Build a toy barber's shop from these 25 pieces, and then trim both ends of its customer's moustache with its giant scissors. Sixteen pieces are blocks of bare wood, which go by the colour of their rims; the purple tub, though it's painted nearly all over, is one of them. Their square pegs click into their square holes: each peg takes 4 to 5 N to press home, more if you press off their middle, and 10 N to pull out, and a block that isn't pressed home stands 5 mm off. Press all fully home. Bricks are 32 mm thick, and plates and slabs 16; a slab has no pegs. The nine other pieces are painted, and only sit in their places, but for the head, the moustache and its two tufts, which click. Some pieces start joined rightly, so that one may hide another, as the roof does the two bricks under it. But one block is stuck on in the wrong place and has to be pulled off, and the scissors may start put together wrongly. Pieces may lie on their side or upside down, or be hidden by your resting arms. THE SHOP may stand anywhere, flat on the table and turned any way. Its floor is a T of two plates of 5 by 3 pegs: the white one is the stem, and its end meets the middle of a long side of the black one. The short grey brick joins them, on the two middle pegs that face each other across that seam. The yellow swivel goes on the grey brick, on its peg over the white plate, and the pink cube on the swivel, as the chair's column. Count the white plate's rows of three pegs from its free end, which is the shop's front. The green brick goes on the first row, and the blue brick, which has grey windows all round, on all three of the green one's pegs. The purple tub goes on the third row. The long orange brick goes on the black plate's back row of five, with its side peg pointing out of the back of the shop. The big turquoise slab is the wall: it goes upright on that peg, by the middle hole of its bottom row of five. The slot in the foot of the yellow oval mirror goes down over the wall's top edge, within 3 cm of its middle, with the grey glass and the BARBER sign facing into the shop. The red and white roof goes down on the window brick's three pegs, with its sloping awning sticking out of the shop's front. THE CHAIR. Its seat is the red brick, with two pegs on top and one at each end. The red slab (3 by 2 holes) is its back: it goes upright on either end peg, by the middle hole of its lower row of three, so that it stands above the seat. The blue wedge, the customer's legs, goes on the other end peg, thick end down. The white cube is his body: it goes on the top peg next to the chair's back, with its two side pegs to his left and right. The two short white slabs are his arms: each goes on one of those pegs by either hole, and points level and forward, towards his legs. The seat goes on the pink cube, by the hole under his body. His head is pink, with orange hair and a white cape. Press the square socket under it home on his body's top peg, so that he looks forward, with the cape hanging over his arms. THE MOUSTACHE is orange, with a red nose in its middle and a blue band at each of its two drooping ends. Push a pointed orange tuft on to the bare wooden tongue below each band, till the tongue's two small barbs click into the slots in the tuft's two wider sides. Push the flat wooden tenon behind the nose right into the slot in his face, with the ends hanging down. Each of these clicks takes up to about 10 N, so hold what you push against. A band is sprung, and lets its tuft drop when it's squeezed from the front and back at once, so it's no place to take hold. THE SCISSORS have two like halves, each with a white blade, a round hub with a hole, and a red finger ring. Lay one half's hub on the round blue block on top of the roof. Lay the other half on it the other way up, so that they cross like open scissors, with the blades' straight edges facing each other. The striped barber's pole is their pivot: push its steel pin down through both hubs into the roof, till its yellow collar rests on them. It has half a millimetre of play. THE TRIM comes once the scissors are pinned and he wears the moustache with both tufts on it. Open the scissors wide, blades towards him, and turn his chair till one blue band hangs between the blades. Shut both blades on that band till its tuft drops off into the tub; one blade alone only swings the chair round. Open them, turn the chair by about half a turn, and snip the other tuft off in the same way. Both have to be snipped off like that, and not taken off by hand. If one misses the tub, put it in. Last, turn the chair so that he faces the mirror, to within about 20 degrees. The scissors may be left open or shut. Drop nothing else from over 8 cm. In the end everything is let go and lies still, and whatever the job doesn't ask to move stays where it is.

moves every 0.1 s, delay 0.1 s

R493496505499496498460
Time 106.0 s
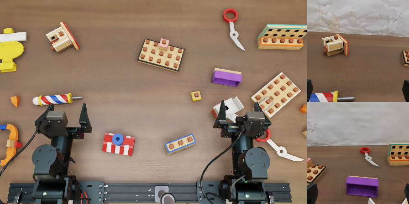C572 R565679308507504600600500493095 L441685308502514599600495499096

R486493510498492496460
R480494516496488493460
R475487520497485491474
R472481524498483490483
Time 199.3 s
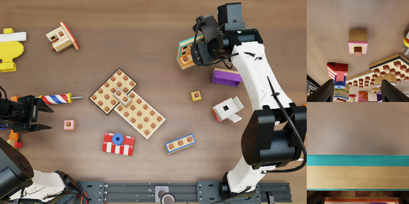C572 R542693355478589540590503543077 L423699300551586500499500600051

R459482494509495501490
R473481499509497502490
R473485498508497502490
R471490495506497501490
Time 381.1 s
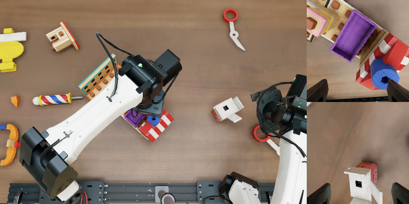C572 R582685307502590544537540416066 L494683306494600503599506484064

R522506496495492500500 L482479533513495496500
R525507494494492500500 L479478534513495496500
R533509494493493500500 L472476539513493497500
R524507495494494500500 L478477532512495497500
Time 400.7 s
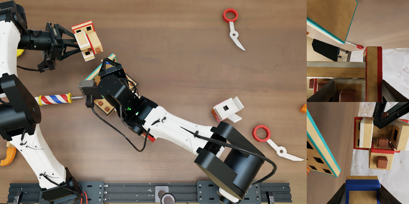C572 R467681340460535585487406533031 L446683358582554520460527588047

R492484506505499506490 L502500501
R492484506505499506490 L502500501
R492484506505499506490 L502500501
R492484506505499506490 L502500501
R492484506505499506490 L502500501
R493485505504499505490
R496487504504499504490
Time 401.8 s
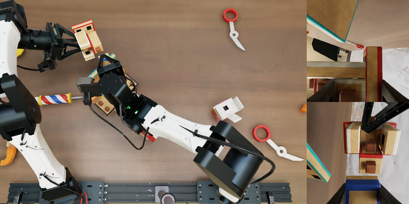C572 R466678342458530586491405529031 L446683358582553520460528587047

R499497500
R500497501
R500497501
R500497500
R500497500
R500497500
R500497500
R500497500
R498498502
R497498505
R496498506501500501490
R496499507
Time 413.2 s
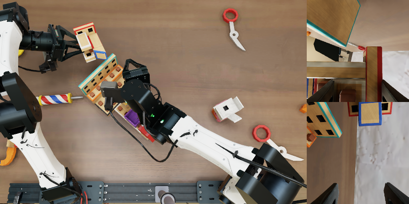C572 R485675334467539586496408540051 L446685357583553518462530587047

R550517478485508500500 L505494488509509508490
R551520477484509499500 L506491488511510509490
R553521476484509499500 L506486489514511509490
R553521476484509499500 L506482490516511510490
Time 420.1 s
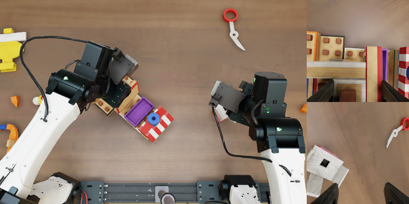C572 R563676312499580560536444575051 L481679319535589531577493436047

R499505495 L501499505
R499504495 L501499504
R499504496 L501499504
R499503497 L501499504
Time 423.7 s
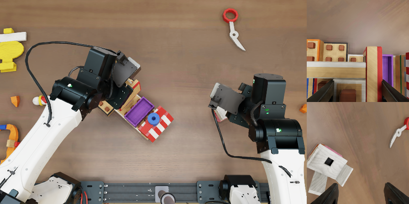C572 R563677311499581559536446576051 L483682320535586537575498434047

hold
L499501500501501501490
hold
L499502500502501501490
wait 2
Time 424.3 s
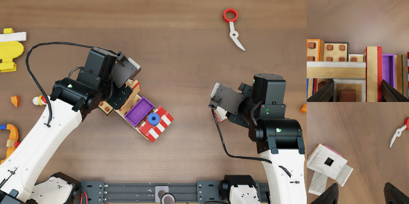C572 R563677311499581559536446576051 L482682320534586538575500434047

L501499501
hold
hold
hold
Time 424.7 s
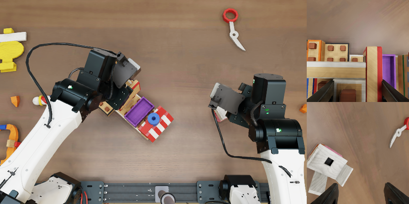C572 R563677311499581559536446576051 L482682320534586539575500433047

hold
L500501500500501501490
L501502500
L501502500
L501503500
L500504500
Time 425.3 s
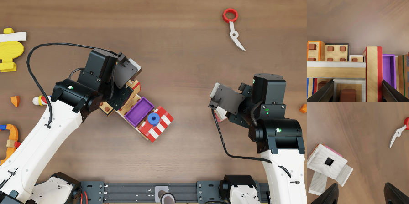C572 R563677311499581559536446576051 L483682320534586539574501433047

L500505500
L500505500
L501505501
L500505500
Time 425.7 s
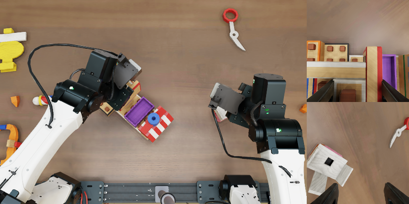C572 R563677311499581559536446576051 L483683320534586539574501433047

L500506500
L500505500
L500504501
L500503500
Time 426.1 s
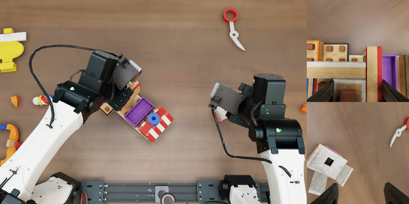C572 R563677311499581559536446576051 L483684320534586539574501433047

L500503500
L500503500
L500502500
L500503500
L500503500
L500502500
L500502500
L500502500
L500502500
L500503500
L500502500
L500502500
L496509497497499501490
L493515493494499503490
L489521492493499505490
L486526490492499508490
L488527487491499507490
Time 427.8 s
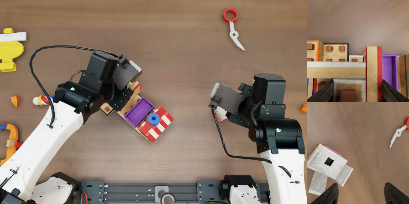C572 R563677311499581559536446576051 L483685320534585539574502432047

L491527484488499505490
L492527481486498504490
L492528477484498503490
L489531473482498504490
L486535470480497506490
L483536469480498508490
L481537469480498510490
L480536473482498511490
L480534476485498512490
L484532476484498509490
L487531477484498507490
L490522484488498505490
L493514490492499502490
L496506496496499501490
L500499502500499499490
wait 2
L499499502
L498499502
hold
L499498498498504500490
L498497495497510500490
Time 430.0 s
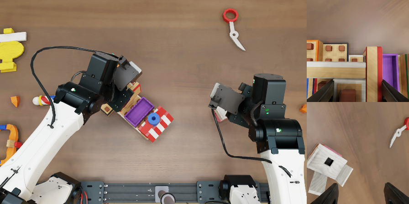C572 R563677311499581559536446576051 L483686320534586539573502432047

L498497494497515499490
L498497494497518499490
L499497494497521500490
L500497494497522500490
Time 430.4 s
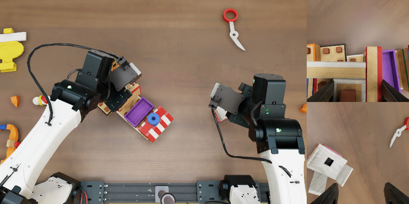C572 R563677311499581559536446576051 L482686319539585534564501423047

L499496494498523500490
L499496493498523500490
L499496493498523499490
L499496493498523499490
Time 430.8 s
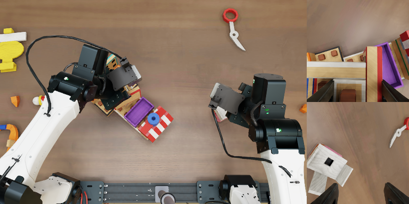C572 R563677311499581559536446576051 L482686319545586525547501412047

L499495493498523499490
L499495493498523499490
L498496494498523499490
L498496495499522498490
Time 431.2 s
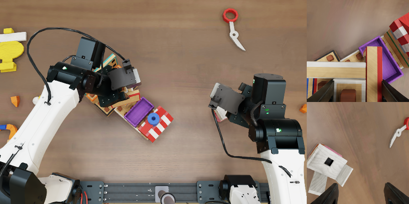C572 R563677311499581559536446576051 L482686318549586515527501404047

L498497495499522499490
L498497496500522499490
L498498497500523499490
L498499497500523499490
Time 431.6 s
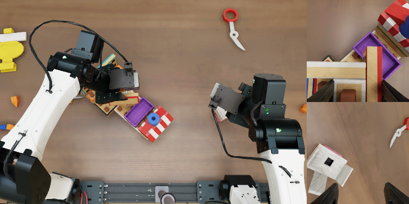C572 R563677311499581559536446576051 L482686318550586506509501400047

L497499498500523499490
L497500499500523499490
L497500499500521499490
L497500499500519499490
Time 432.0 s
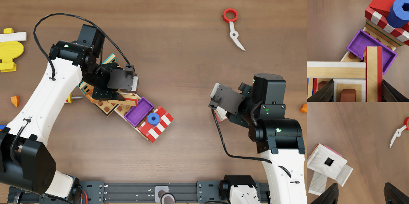C572 R563677311499581559536446576051 L481686317550587495487502401047

L497500499500516499490
L496501500499514499490
L497501501499510499490
L497500501499506499490
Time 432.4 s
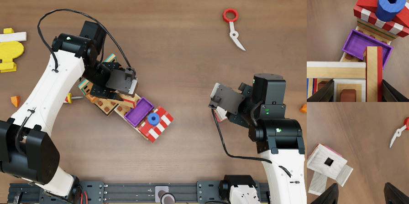C572 R563677311499581559536446576051 L481686317548587487470502405047

L498501501499503499490
L498500502
L498501502
L498500502
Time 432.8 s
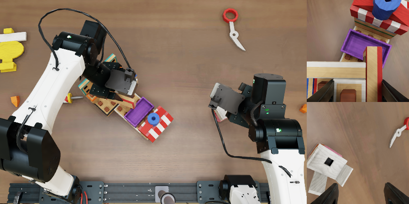C572 R563677311499581559536446576051 L481686317548587486466503406047

L498500502
L498500502
L498500502
L498500502
L498500502
L498500502
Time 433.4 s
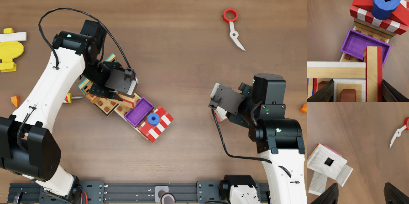C572 R563677311499581559536446576051 L481686317548586485466502406047

L499501501
hold
hold
hold
L499500501500500500529
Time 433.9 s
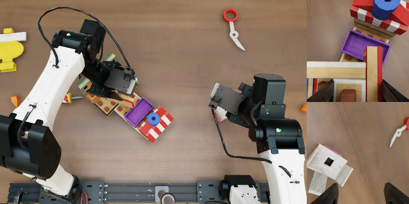C572 R563677311499581559536446576051 L480686317548586484466502406047

L499500500500500500529
L499500499500500501521
L500501494497500501500
L494490494496500501500
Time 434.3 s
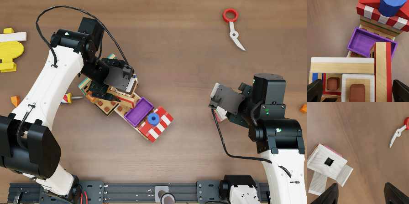C572 R563677311499581559536446576051 L480686319549586488465506406074

L487478495495499501500
L477470496495492498500
L470469494495486495500
L466481494495481494500
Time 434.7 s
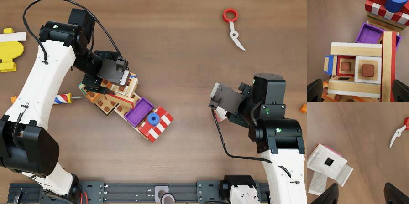C572 R563677311499581559536446576051 L475679324550586493470510405074

L466486497498479493500
L481491493498485494500
L481494494497484494500
L478493496497482493500
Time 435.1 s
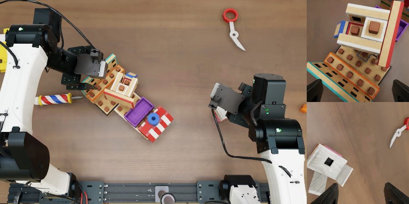C572 R563677311499581559536446576051 L462676327553585505489513402074

L471491498497478492500
L465488499498475492500
L468488500498475492500
L470489499498475492500
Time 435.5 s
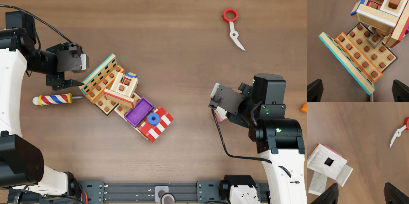C572 R563677311499581559536446576051 L449674330553583518511515402074

L470489500498475491500
L470490501499475491500
L469490502499475491500
L470491502500475491500
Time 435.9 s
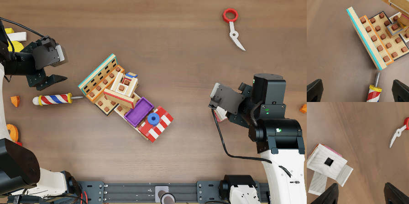C572 R563677311499581559536446576051 L435672333549580534536516408074

L470496503500475490500
L470500504500475490500
L472510505500477490500
L474517507500479490500
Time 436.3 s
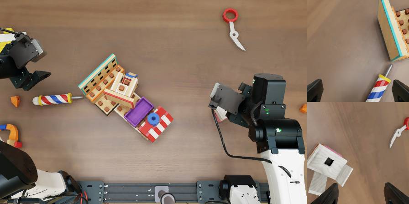C572 R563677311499581559536446576051 L422672335542578547559515421074

L481519506499482491500
L479520507500482492500
L476523507499481494500
L475525505499482494500
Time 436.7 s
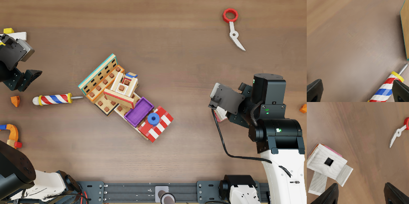C572 R563677311499581559536446576051 L413677337536576554572514432074

L472528507499480494500
L470530508499479494500
L476526507499482494500
L473525507500481494500
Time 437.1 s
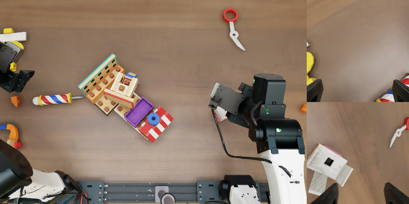C572 R563677311499581559536446576051 L402685339527574562585512449074

L471526507501479494500
L476523505500482495500
L474525506500481495500
L471525508500480495500
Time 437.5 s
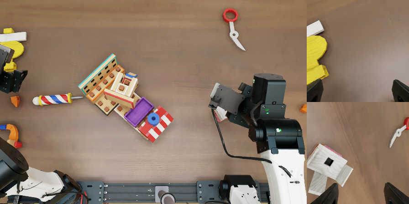C572 R563677311499581559536446576051 L393691341518573566593510464074

L476523506500482495500
L473526506500480494500
L471526506501479494500
L476523506501482494500
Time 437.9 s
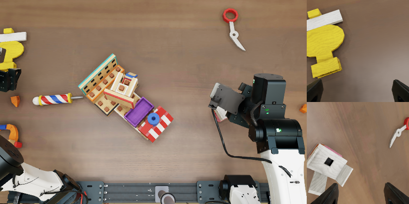C572 R563677311499581559536446576051 L385696343509572569597509478074

L475524505501481494500
L476522505501482495500
L481519504501485496500
L483520504500486496500
